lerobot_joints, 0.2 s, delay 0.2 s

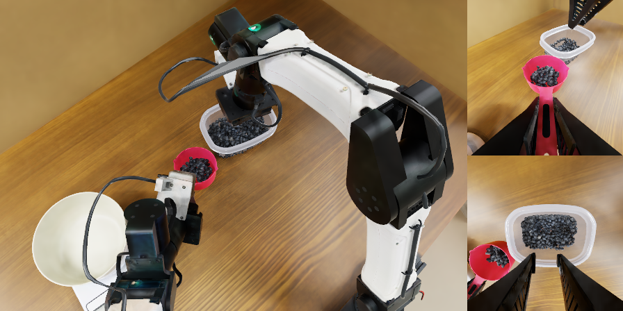R joints -9 115 96 -62 -2 8, 417 -314 117, 16 1 -99, -29 -96 -6, 28. L joints -42 117 63 18 10 7, 374 -128 84, 48 -67 -56, -81 -58 0, 19. Camera 145 -44 745, 32 -29 -90, -68 -74 0
{"right_j1.pos": -9.2, "right_j2.pos": 115.1, "right_j3.pos": 96.1, "right_j4.pos": -62.1, "right_j5.pos": -1.7, "right_j6.pos": 8.2, "right_grip.pos": 30, "left_j1.pos": -41.8, "left_j2.pos": 116.7, "left_j3.pos": 63.5, "left_j4.pos": 17.9, "left_j5.pos": 10.2, "left_j6.pos": 7.1, "left_grip.pos": 20}

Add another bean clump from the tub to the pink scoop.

{"right_j1.pos": -9.9, "right_j2.pos": 115.7, "right_j3.pos": 96.7, "right_j4.pos": -62.5, "right_j5.pos": 0.1, "right_j6.pos": 7.1, "right_grip.pos": 30, "left_j1.pos": -41.8, "left_j2.pos": 116.7, "left_j3.pos": 63.5, "left_j4.pos": 17.9, "left_j5.pos": 10.2, "left_j6.pos": 7.1, "left_grip.pos": 0}
